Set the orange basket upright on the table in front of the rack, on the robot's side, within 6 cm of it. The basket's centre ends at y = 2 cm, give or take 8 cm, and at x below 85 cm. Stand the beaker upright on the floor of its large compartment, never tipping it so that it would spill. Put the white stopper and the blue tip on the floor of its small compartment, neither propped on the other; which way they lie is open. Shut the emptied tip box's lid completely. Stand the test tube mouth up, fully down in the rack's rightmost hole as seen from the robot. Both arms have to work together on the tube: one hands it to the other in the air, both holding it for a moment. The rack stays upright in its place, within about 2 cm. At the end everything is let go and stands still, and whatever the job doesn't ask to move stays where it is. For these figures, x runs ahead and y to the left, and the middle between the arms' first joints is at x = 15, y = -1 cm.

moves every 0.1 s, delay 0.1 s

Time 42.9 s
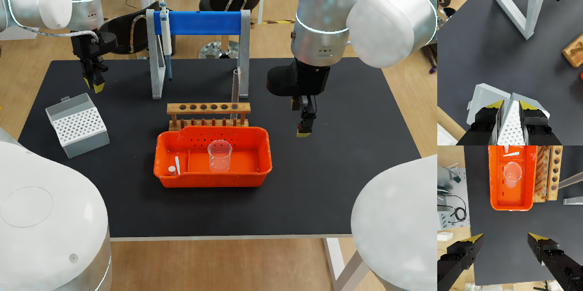C550 R546662401501600500499500600083e630541326 L409686458495599486571494430023e382578354

L452527530500514500500
L459527526500512500500
L470520518500508501500e513517515
L478514513500504501500e511511512
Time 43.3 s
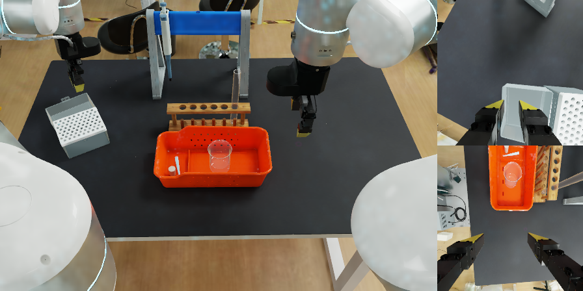C550 R546662401501600500499500600083e630541326 L392696469493599487553493416023e386588360

L489507506
L496503502
hold
hold
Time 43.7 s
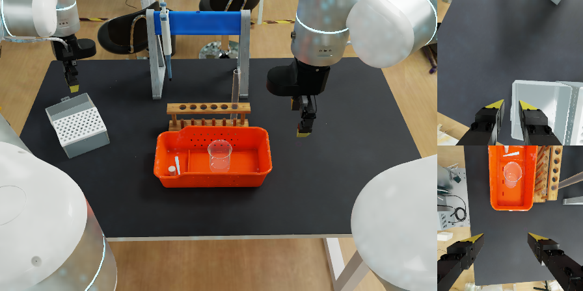C550 R546662401501600500499500600083e630541326 L388699472492599488551493414023e388590362

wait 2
L501509498
L502518496500501500500
L502523495
L501522495
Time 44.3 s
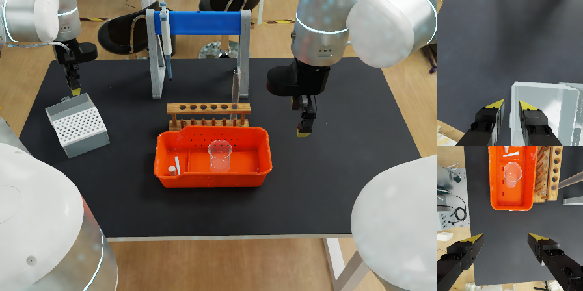C550 R546662401501600500499500600083e630541326 L389703471493599488550493414023e388593362

L500519496
L499516497
L498509498500501500477
L499504499500501500477
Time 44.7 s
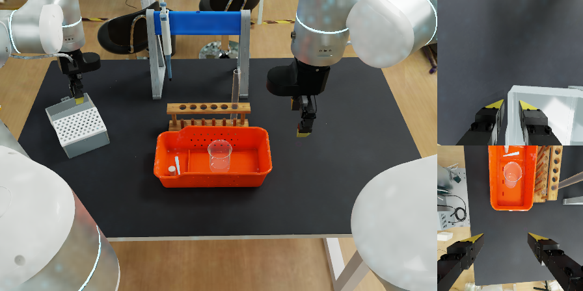C550 R546662401501600500499500600083e630541326 L389710470493599488549493413017e388597362

L499501500500500500490
L499501499500500500494
L499501499500500501494
L499501499500500501494
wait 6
L498492500502500502507
L497484502505499503500
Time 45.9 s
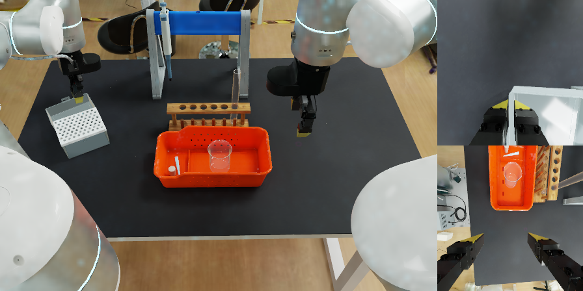C550 R546662401501600500499500600083e630541326 L389710470492599489549494413007e388596362

L497479502508500504500
L498479500510500505500
L501479497512500506500
L503480495513501507507
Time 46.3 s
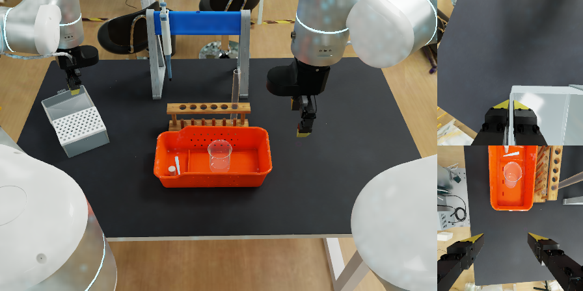C550 R546662401501600500499500600083e630541326 L388702473485599502550509414004e383588357

L504481493514502508500
L504481492516501509500
L505482489516501509500
L506483487516502509500
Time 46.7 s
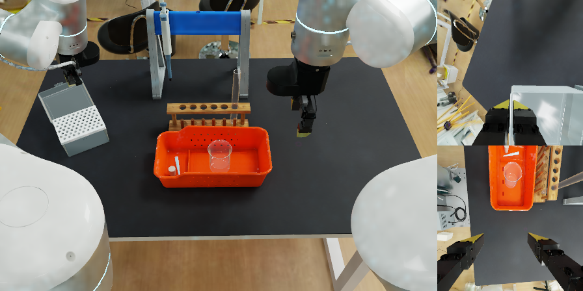C550 R546662401501600500499500600083e630541326 L388693472472593525548536420003e379577350

L506485486516502509507
L506486485516502510500e514460498
L507486485516501510500e521458503
L509488484515502511500
